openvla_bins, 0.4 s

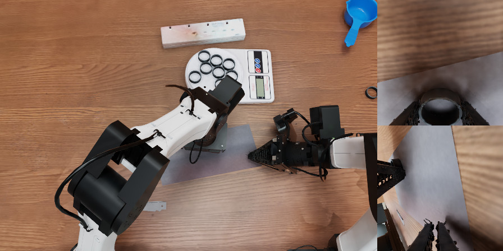R 150 74 912, -83 9 54, 54 34 77, 0. L 34 46 920, 2 31 95, 100 8 -4, 30. Camera 901, -1 -33 -94

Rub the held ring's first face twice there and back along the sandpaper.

128 128 128 128 128 128 0 163 126 127 129 128 128 0
